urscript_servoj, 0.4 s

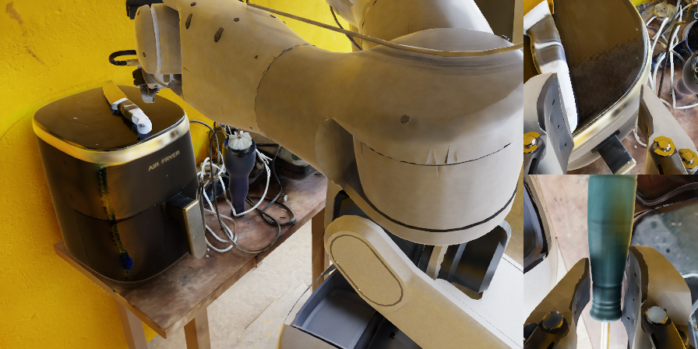R joints -62 -24 8 -138 -66 7 48, 235 -75 142, 36 49 -80, 92 -30 24, 19. L joints 152 -39 -140 -140 23 -16 -32, 340 294 381, 75 -45 -49, -53 -85 -2, 42. Camera -204 737 619, 52 -68 -52, -80 -61 0
servoj([-1.0905, -0.4171, 0.1408, -2.4015, -1.1534, 0.1250, 0.8342]) # right
rq_move(216) # right
servoj([2.6568, -0.6846, -2.4351, -2.4504, 0.4072, -0.2810, -0.5523]) # left
rq_move(171) # left

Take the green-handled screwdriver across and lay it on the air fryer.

servoj([-0.9879, -0.4462, 0.2840, -2.4632, -1.0543, -0.0953, 0.9314]) # right
rq_move(255) # right
servoj([2.6580, -0.6259, -2.4764, -2.4224, 0.3575, -0.4223, -0.5805]) # left
rq_move(170) # left
